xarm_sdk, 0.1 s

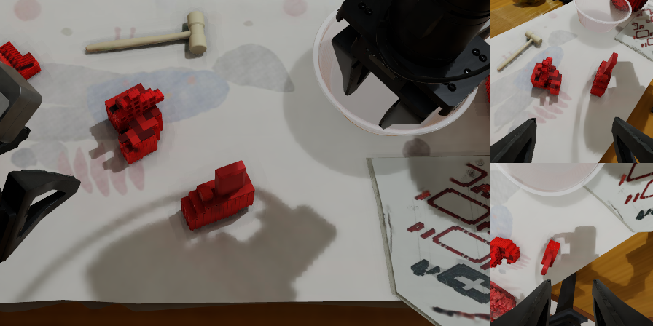R 286 -134 181, -3 19 -98, -71 -69 -11, 32. L 248 126 148, 48 -64 -60, -74 -66 12, 61. Camera -13 -7 699, 43 -5 -90, -2 -100 4
right.set_servo_cartesian([286.0, -134.1, 181.1, -173.3, 8.9, -44.8])
right.set_gripper_position(308)
left.set_servo_cartesian([247.8, 125.6, 147.6, 168.4, -52.2, -38.8])
left.set_gripper_position(581)

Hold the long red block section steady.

right.set_servo_cartesian([285.0, -105.3, 170.2, -174.9, 15.5, -53.2])
right.set_gripper_position(300)
left.set_servo_cartesian([252.7, 91.0, 145.2, 172.9, -61.4, -51.1])
left.set_gripper_position(576)
